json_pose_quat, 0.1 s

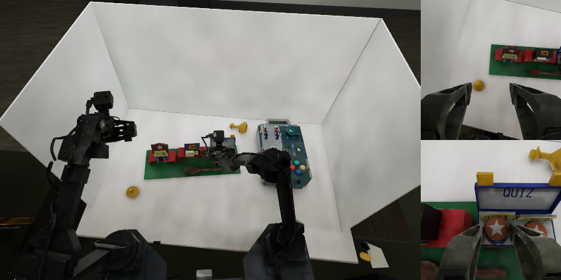R 456 -82 71, 67 1 -74, 1 -100 -1, 35. L 297 262 434, 45 5 -89, 9 -100 -1, 50. Camera -167 -8 1059, 57 -4 -82, -6 -100 1
{"right": {"position": [0.456, -0.082, 0.071], "rotation": [0.007, -0.933, -0.001, -0.361], "gripper": 0.035}, "left": {"position": [0.297, 0.262, 0.434], "rotation": [0.017, -0.971, -0.044, -0.235], "gripper": 0.050}}

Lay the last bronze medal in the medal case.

{"right": {"position": [0.451, -0.084, 0.064], "rotation": [0.003, -0.934, -0.006, -0.356], "gripper": 0.000}, "left": {"rotation": [0.017, -0.971, -0.043, -0.235]}}
